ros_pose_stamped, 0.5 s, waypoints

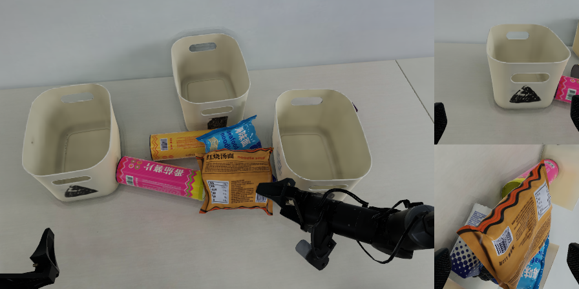R 240 -157 106, 56 67 -48, 9 53 84, 105. L 181 304 192, 96 2 -29, 4 -100 7, 105. Camera -37 -4 728, 57 -7 -82, -12 -99 0
right_pose: {position: {x: 0.2404, y: -0.1567, z: 0.1064}, orientation: {x: 0.180, y: 0.842, z: 0.451, w: 0.236}}
right_gripper: {position: 0.1050}
left_pose: {position: {x: 0.1812, y: 0.3040, z: 0.1915}, orientation: {x: 0.803, y: 0.037, z: 0.595, w: 0.016}}
left_gripper: {position: 0.1054}

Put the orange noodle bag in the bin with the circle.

right_pose: {position: {x: 0.2868, y: -0.1077, z: 0.0694}, orientation: {x: 0.200, y: 0.834, z: 0.457, w: 0.235}}
